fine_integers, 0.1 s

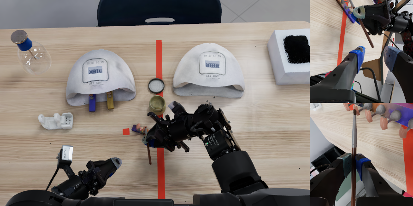R 245 36 63, -6 79 -61, -38 -58 -72, 4. L 166 102 145, 57 -71 -40, 13 -41 90, 27. Camera -3 -4 867, 41 2 -91, -2 -100 -3
24499,3597,6321,-21978,4079,2814,378,16566,10181,14505,19612,5153,5336,2718

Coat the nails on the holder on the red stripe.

23765,4004,6302,-21984,4105,2835,0,16576,10183,14497,19616,5151,5333,2800
